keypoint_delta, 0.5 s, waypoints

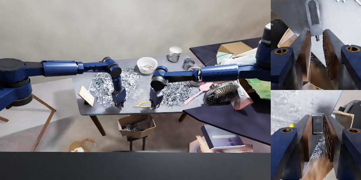R 128 710 429, 0 100 0, 41 0 -91, 13. L -98 711 432, 0 100 0, 59 0 81, 13. Base. Camera 757, 0 77 63, 100 0 0

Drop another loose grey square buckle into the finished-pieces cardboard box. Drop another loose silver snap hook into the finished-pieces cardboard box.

R486508487506499489495499513 L516509479491500489506500509 B500500500
